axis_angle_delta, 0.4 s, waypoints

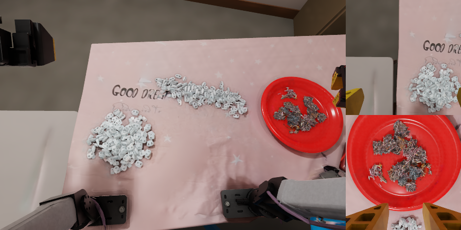R 250 -412 177, 1 -16 -99, -97 22 -5, 34. L 280 272 306, 44 -2 -90, -1 -100 2, 94. Camera 61 25 570, 35 -5 -94, -5 -100 4

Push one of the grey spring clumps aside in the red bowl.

right position: -0.5 -2.4 -1.3; rotation: 0.08 0.10 -0.99 17.0; gripper: 2.9
